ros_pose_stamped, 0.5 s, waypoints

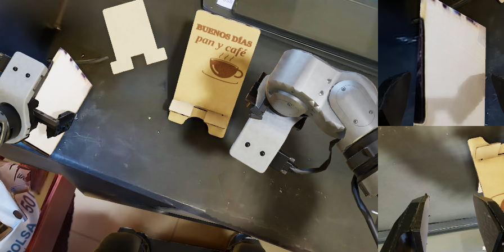R 306 -83 113, -1 5 -100, 35 93 4, 42. L 282 235 19, 45 -25 -86, -31 -94 12, 79. Camera 154 0 881, 15 3 -99, 17 -99 0
right_pose: {position: {x: 0.3064, y: -0.0828, z: 0.1131}, orientation: {x: -0.179, y: -0.983, z: -0.021, w: 0.009}}
right_gripper: {position: 0.0419}
left_pose: {position: {x: 0.2818, y: 0.2346, z: 0.0189}, orientation: {x: 0.954, y: -0.136, z: 0.248, w: 0.097}}
left_gripper: {position: 0.0794}

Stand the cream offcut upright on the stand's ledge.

right_pose: {position: {x: 0.3575, y: -0.1553, z: 0.0879}, orientation: {x: -0.426, y: -0.903, z: -0.048, w: -0.031}}
right_gripper: {position: 0.0434}
left_pose: {position: {x: 0.2803, y: 0.2314, z: 0.0146}, orientation: {x: 0.954, y: -0.150, z: 0.257, w: 0.047}}
left_gripper: {position: 0.0757}
